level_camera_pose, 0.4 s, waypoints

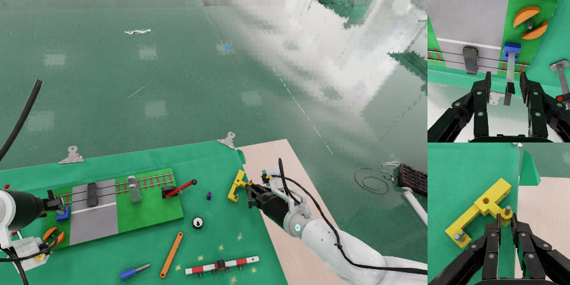R 184 707 401, -27 64 72, 94 1 34, 14. L -340 629 267, -9 90 42, -92 9 -39, 38. Camera 742, 7 77 63, 100 -9 0
R546677350473564572594501534014 L415657317491590542408509461038

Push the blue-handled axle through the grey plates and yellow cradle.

R541664350464560572581481556000 L430665302515594531446534423039
